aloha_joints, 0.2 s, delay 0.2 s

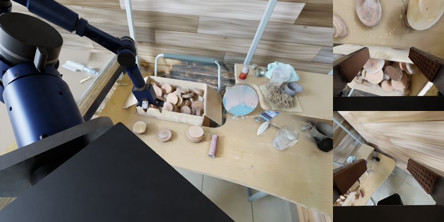R joints 85 -60 -144 85 122 47, 325 -510 480, 77 -1 -64, -35 -84 -40, 75. L joints 30 -2 -121 94 -39 -72, 352 436 97, 21 -11 -97, -49 85 -21, 74. Torso joints 149. Base. Head 42 50. Camera 8 42 720, 48 43 -77, 67 -74 0
[0.515, -0.043, -2.108, 1.638, -0.679, -1.251, 0.98, 1.481, -1.054, -2.519, 1.483, 2.137, 0.819, 1.00, 0.149, 0.000, 0.000, 0.000, 0.732, 0.871]

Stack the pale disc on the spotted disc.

[0.498, 0.000, -2.213, 2.240, -0.607, -1.639, 1.00, 1.481, -1.054, -2.519, 1.483, 2.137, 0.819, 1.00, 0.149, 0.000, 0.000, 0.000, 0.730, 0.871]
